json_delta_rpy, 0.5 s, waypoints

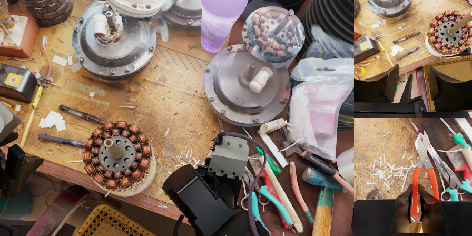R 264 -44 22, 64 8 -76, 16 -99 2, 10. L 184 279 177, 74 -27 -62, -35 -93 -2, 60. Camera 153 -3 748, 28 11 -95, 35 -94 0

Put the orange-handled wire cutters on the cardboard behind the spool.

{"right": {"position": {"x": -1.6, "y": 6.1, "z": 32.5}, "rotation": {"roll": 2.2, "pitch": -0.9, "yaw": -0.5}, "grip": 0.00}, "left": {"position": {"x": 0.1, "y": -0.1, "z": 0.0}, "rotation": {"roll": -0.1, "pitch": -0.1, "yaw": 0.0}}}
